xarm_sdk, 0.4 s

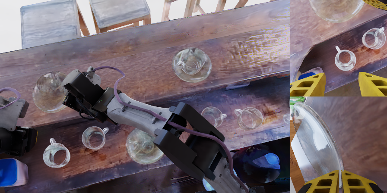R 351 233 193, 35 62 -70, -25 -66 -71, 2. L 222 329 296, 38 -8 -92, -24 -97 -1, 39. Camera 50 17 940, 36 -3 -93, -8 -100 0
right.set_servo_cartesian([350.6, 233.1, 192.5, -134.9, -4.2, -25.1])
right.set_gripper_position(20)
left.set_servo_cartesian([222.4, 329.1, 295.6, -179.3, -22.7, -14.2])
left.set_gripper_position(355)

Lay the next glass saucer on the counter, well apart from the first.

right.set_servo_cartesian([355.6, 262.7, 184.2, -133.1, 0.1, -25.0])
right.set_gripper_position(0)
left.set_servo_cartesian([170.4, 339.0, 280.2, -180.4, -19.5, -15.0])
left.set_gripper_position(361)
